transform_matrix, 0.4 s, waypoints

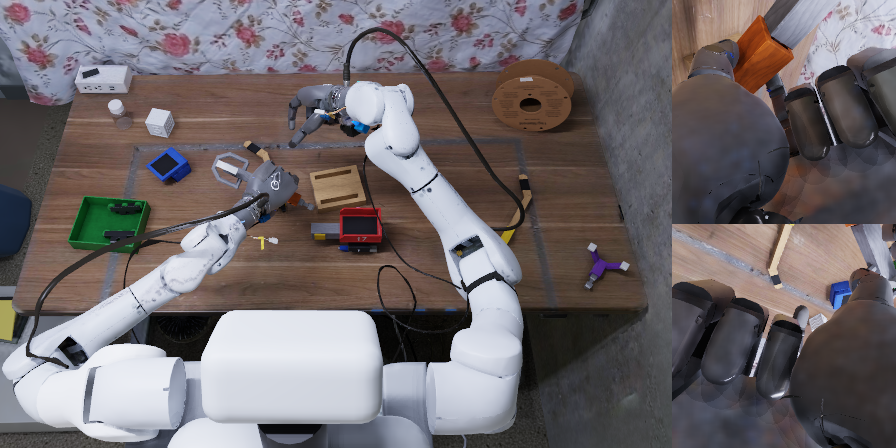R 600 56 287, -22 38 -90, -97 -6 22, 47, tips -59 -134 237, -55 -191 237, -23 -145 131, -4 -146 130, 13 -153 123. L 541 97 155, 54 19 -82, 80 -43 43, 25, tips -59 155 217, -61 192 217, -29 158 121, -10 158 117, 5 162 110. Camera -166 -42 1252, 50 1 -87, 1 -100 0
right matrix: -0.028 -0.974 -0.225 0.600 -0.924 -0.060 0.377 0.056 -0.380 0.218 -0.899 0.287; gripper: 0.047; thumb: -0.059 -0.134 0.237; index: -0.055 -0.191 0.237; middle: -0.023 -0.145 0.131; ring: -0.004 -0.146 0.130; little: 0.013 -0.153 0.123
left matrix: 0.272 0.797 0.539 0.541 0.885 -0.427 0.186 0.097 0.379 0.426 -0.821 0.155; gripper: 0.025; thumb: -0.059 0.155 0.217; index: -0.061 0.192 0.217; middle: -0.029 0.158 0.121; ring: -0.010 0.158 0.117; little: 0.005 0.162 0.110

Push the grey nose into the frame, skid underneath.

right matrix: -0.065 -0.959 -0.275 0.625 -0.881 -0.074 0.467 0.066 -0.468 0.273 -0.841 0.328; gripper: 0.050
left matrix: 0.296 0.709 0.640 0.551 0.830 -0.523 0.195 0.092 0.473 0.474 -0.743 0.168; gripper: 0.000
